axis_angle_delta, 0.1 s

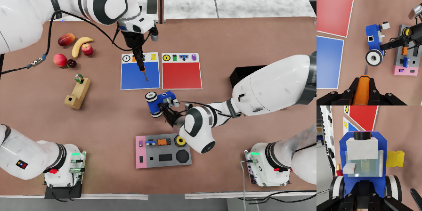R 251 18 116, 68 50 -53, -50 -21 -84, 19. L 370 102 318, -29 -11 -95, -94 -18 30, 21. Camera -56 18 936, 36 1 -93, 0 -100 -2

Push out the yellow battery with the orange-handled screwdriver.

right position: 1.0 0.3 0.5; rotation: -0.16 0.67 -0.72 20.8; gripper: 0.0
left position: -1.9 9.1 1.4; rotation: 0.24 0.04 0.97 27.4; gripper: 0.0
